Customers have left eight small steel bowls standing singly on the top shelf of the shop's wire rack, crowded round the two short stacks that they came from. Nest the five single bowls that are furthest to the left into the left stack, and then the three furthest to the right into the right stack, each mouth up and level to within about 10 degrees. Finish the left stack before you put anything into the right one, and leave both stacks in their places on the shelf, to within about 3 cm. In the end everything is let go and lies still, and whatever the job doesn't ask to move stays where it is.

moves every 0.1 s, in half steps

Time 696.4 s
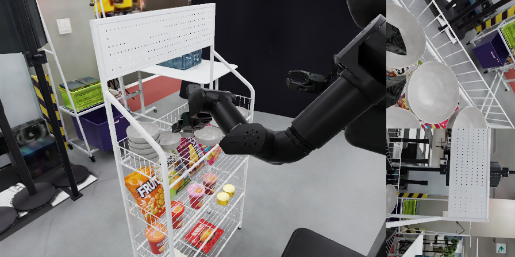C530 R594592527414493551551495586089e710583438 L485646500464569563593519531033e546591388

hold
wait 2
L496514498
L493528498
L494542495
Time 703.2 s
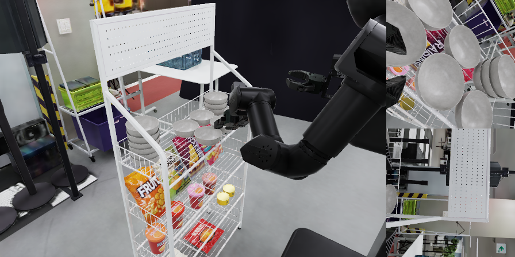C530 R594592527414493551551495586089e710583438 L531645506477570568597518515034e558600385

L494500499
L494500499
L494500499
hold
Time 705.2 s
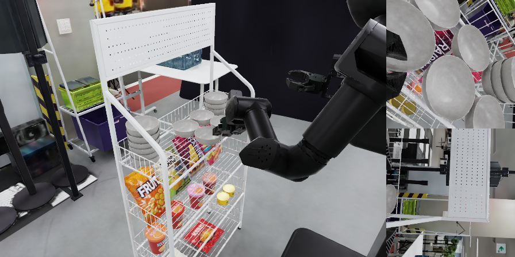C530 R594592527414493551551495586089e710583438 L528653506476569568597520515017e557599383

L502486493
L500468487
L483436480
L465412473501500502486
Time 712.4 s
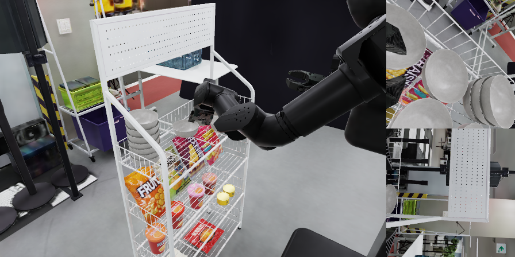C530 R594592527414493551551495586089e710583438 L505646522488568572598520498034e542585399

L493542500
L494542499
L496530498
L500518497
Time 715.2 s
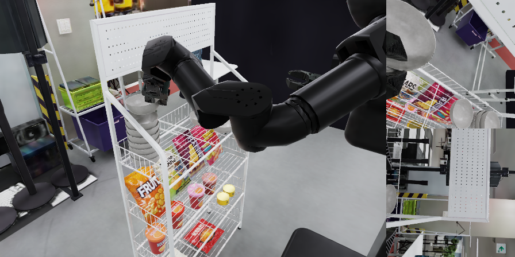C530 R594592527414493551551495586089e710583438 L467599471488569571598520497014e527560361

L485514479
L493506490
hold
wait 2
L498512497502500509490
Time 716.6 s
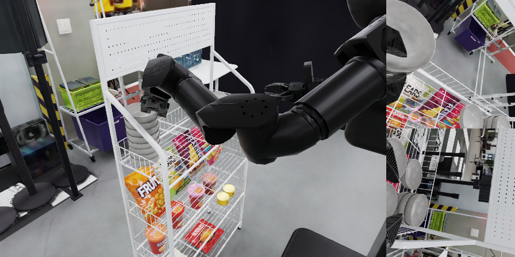C530 R578613533411517541539486591058e710593466 L464608468483567573596527498027e530563357

R435574523493478453486 L508466477502500499520
R436566525496478454480 L511456444508500501525
R435564523496478454486 L518460420515500504518
R435570523494480455491 L521476390525500507512
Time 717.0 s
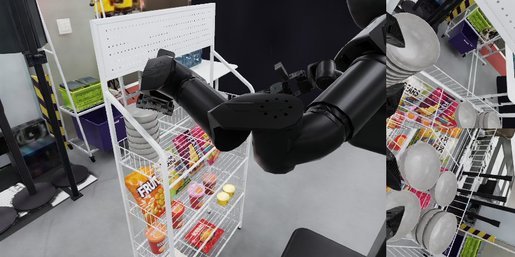C530 R564632538419554523515481597036e692600493 L468598455482558579596528500057e535557342

R433570527496482458500 L529488381533500508500
R461542519499490476500 L519508419517498503500
R476526515500494487500 L516514448506500501500
R479536508498494487500 L516498454510502503500
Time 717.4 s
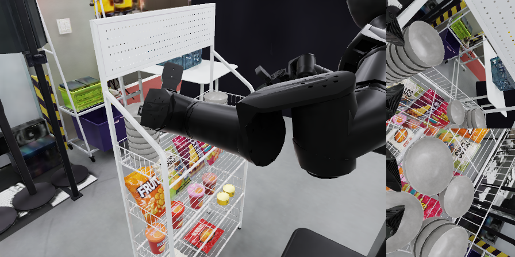C530 R556641541428567516504481598034e678599507 L472596441481545587595531504060e543544327

R483522507498498491500 L506506461
R495508504 L503514483
L500506497
hold
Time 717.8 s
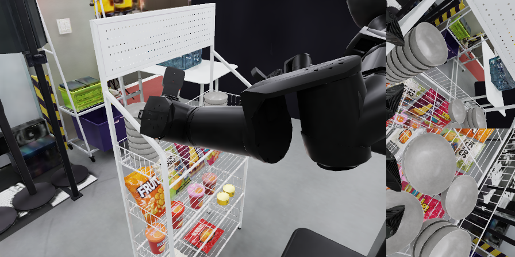C530 R554642541430569516503481598034e675599508 L472597437481545587595532505060e544540325

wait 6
R500520500
R503538500
R506548501
R504542505
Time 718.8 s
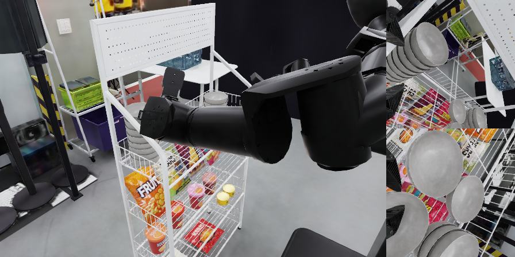C530 R554649542429569516503481598034e675599507 L472597437481545587595532505060e544540325

R504528505
R504518502
R501508502500500500465
R503504500500500500465
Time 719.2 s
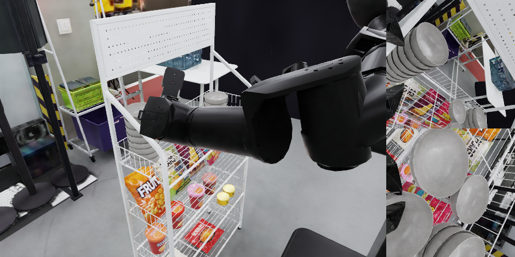C530 R554652542430569516503481598023e675599507 L472597437481545587595532505060e544540325

R503502500500500500476
R503502500500500500490
R503502500500500500490
R503502500500500500490
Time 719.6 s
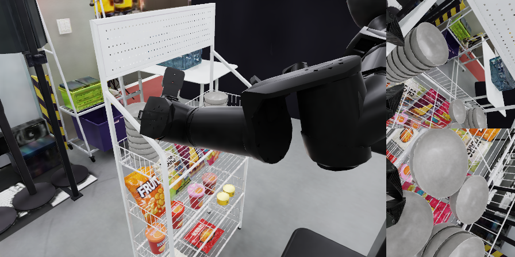C530 R554652542429569516503481598010e676599507 L472597437481545587595532505060e544540325

R506484498
R508466494
R508436491
R508420487
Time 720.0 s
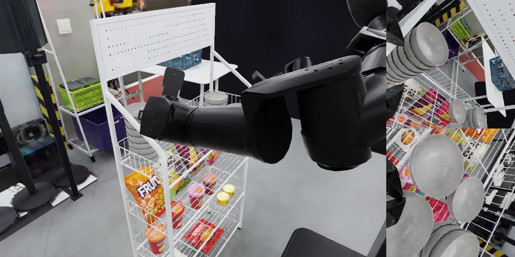C530 R556645540430570516503481598010e676599508 L472597437481545587595532505060e544540325

R498408494
R487402500
R465406523
R447416536
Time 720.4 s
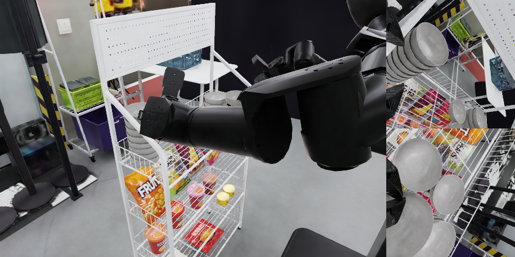C530 R554629541430570515503481598010e671597512 L472597437481545587595532505060e544540325

R430442554
R422462563
R421490571
R419504575
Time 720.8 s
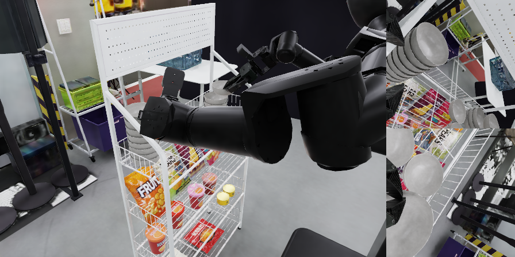C530 R536621555429569515503481598010e654590521 L472597437481545587595532505060e544540325

R442520556
R464524539
R485518516
R496504505
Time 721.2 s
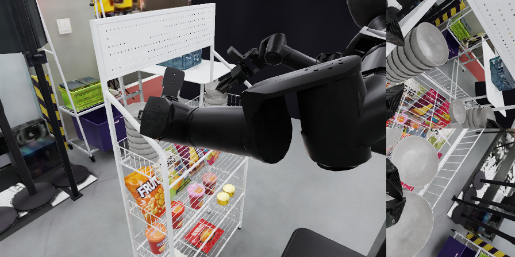C530 R530625561430569516503481598010e647587523 L472597437481545587595532505060e544540325

R498496501
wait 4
R498512501
R498526501
R502536499
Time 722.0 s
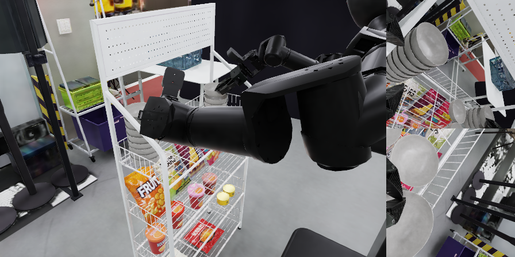C530 R529627561429569516503481598010e647587522 L472597437481545587595532505060e544540325

R503534500
R503524500
R503518500
R500508500501500502524
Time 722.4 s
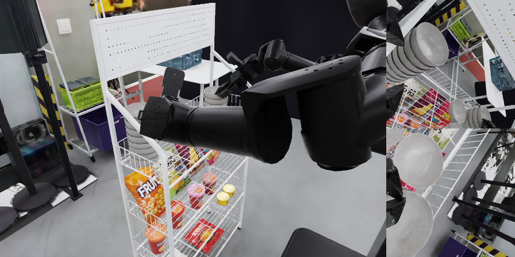C530 R529631561429569515503481598012e648588521 L472597437481545587595532505060e544540325

R500504500501500502524
R503504500500500500519
R503502500500500500507
hold
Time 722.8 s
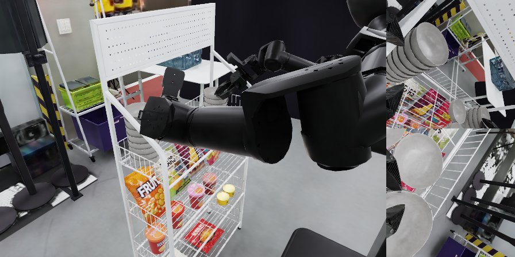C530 R529631561429568515503481598032e648589521 L472597437481545587595532505060e544540325

hold
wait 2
R502478496
R504456492
R503448473
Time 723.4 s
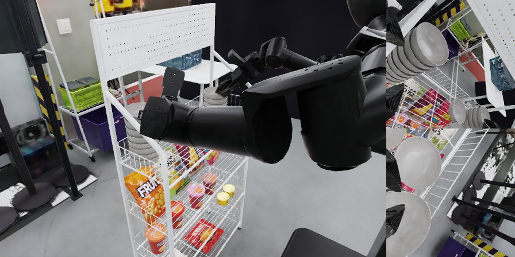C530 R530627560429569516503481598032e649589521 L472597437481545587595532505060e544540325

R506456458
R507496425
R508528402
R513558376498498497500
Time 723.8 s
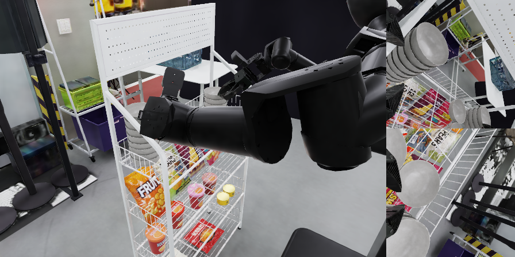C530 R532627545429569516504480598032e651594515 L472597437481545587595532505060e544540325

R515562372
R513564369
R515566375
R510552403
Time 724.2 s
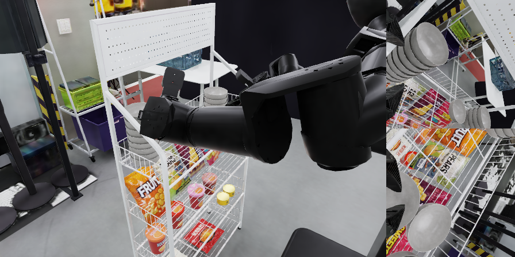C530 R535640520430569516503480598032e655602501 L472597437481545587595532505060e544540325

R508538430
R503516470
R502506486
hold
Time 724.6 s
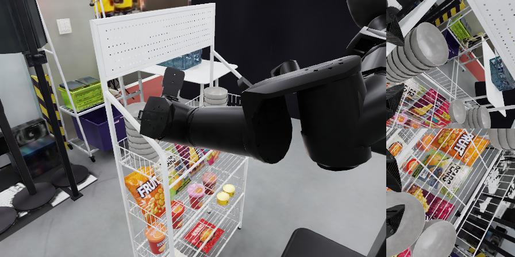C530 R536643514430569515502481598032e657604497 L472597437481545587595532505060e544540325

hold
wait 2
R498516504
R496532508
R502544509
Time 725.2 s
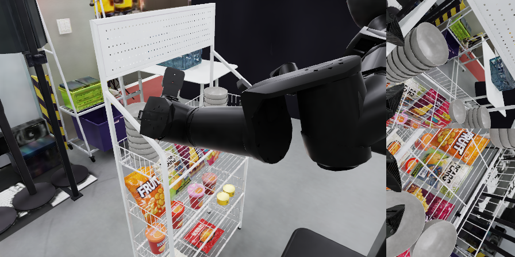C530 R535645515429569515503481598032e657605497 L472597437481545587595532505060e544540325

R505542506
R504530505
R504520502
R500510500500500500467
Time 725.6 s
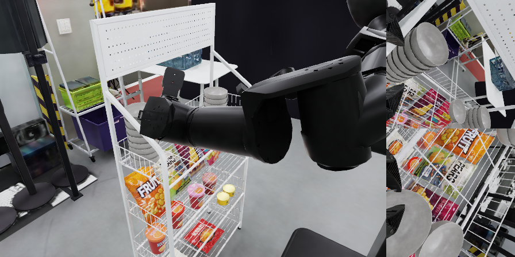C530 R535651516429569515503481598027e658605497 L472597437481545587595532505060e544540325

R502508499499500498467e500496510
R502506499499500498477e500496510
R501502502502500499491
R502504499502500499491
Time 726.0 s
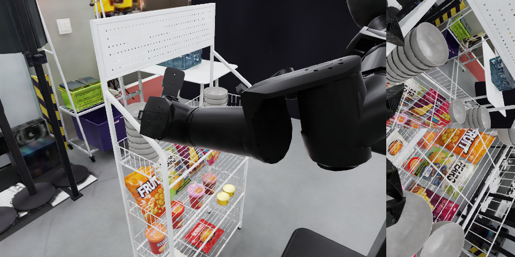C530 R535651516429569515503481598009e658604498 L472597437481545587595532505060e544540325

R502502499500500500491
R504484502
R508464507
R504428522
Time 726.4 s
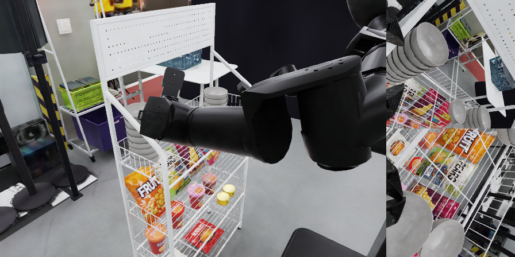C530 R537648517430570515503481598009e658604499 L472597437481545587595532505060e544540325

R501402532
R495384551
R491378559
R486390572
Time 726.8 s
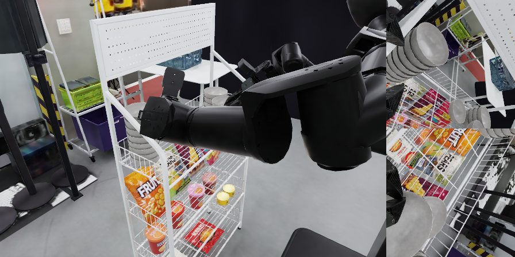C530 R537626527430570515503481598009e653598509 L472597437481545587595532505060e544540325

R483404572
R483434587
R479454603
R480484614
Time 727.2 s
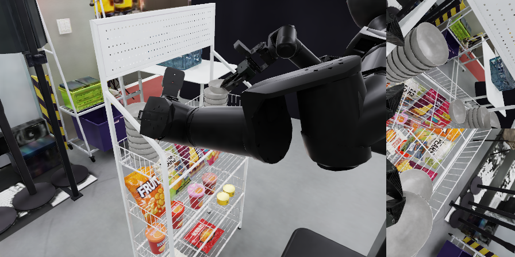C530 R533613545429569515503481598009e648589520 L472597437481545587595532505060e544540325

R479502617e496446555
R485522588e499460538
R492526563
R495520524
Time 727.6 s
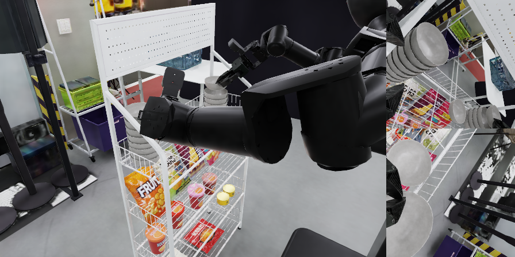C530 R530617561429569516503481598009e648582527 L472597437481545587595532505060e544540325

R500508510
hold
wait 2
R499512498503500500491
R498526497506500501491
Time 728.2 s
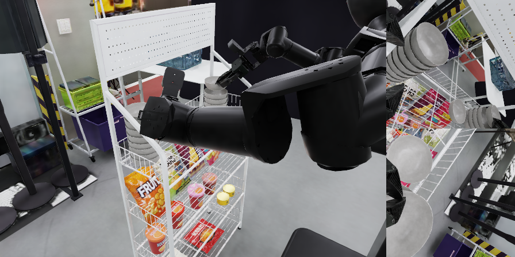C530 R529618562429568517503479598009e648583527 L472597437481545587595532505060e544540325

R499538496
R500536497
R501524502
R502516499
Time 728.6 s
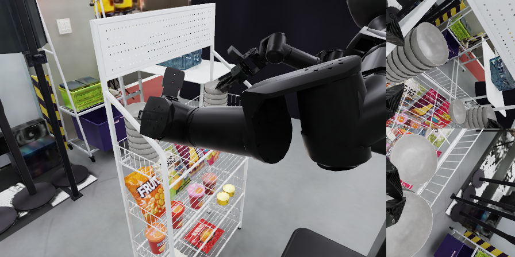C530 R529624562429568517503479598009e649585525 L472597437481545587595532505060e544540325

R500506500500500500525
R500504500500500500525
R500502500500500500520
R502504499500500500507
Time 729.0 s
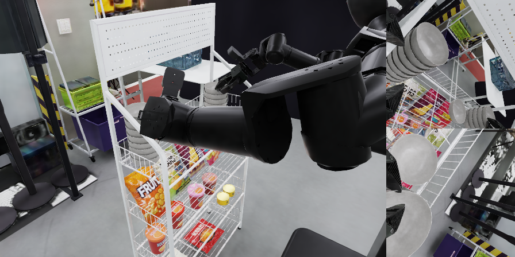C530 R529624562429568517503478598032e649585525 L472597437481545587595532505060e544540325

R502504499
hold
hold
hold
R495482496
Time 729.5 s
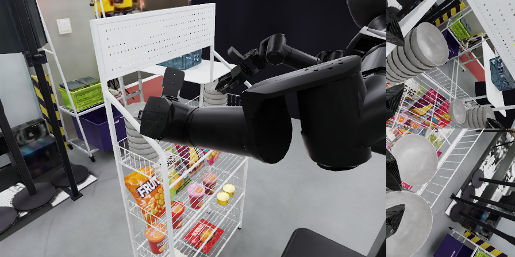C530 R530624562429568517503479598032e649585525 L472597437481545587595532505060e544540325

R490460493
R477450475498496501500
R473456460498492501500
R468494439500488500500
